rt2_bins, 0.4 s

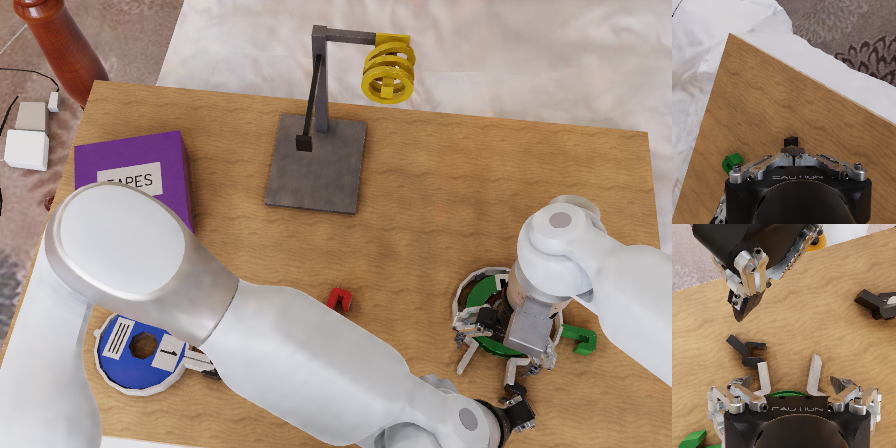R 431 -210 128, -17 5 -98, 25 97 1, 96. L 349 -248 157, 29 -46 -84, -46 70 -55, 0. Camera 151 -32 1072, 44 7 -90, 17 -99 0

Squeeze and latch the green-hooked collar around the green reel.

0 128 128 122 128 128 128 11 128 128 128 128 128 128 255
